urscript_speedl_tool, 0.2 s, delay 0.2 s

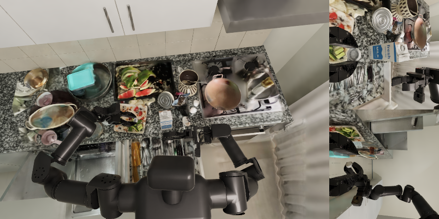R -17 1078 269, -100 0 -3, 0 -100 0, 44. L -206 1075 369, 73 68 6, 9 -1 -100, 30. Camera 1262, -2 93 38, 100 2 0

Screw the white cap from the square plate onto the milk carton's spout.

speedl(in_tool([0.000, 0.000, 0.000, 0.00, 0.00, 0.00]), a=5) # right
rq_move(148) # right
speedl(in_tool([0.067, 0.110, 0.041, -0.04, 0.73, 0.03]), a=5) # left
rq_move(255) # left
